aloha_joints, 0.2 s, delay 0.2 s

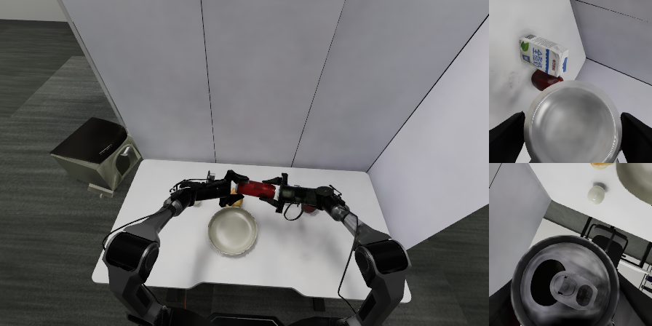R joints 15 108 -72 86 49 39, 406 -26 217, 31 87 -39, -90 13 -42, 57. L joints -14 99 -65 -85 41 0, 407 58 229, 44 -79 -43, 48 -20 86, 69. Camera -61 41 955, 63 2 -78, 6 -100 3
[-0.246, 1.724, -1.141, -1.482, 0.709, 0.002, 0.69, 0.262, 1.891, -1.253, 1.497, 0.855, 0.688, 0.57]

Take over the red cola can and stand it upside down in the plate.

[-0.273, 1.737, -1.142, -1.510, 0.670, 0.026, 0.65, 0.262, 1.891, -1.253, 1.497, 0.855, 0.689, 0.52]
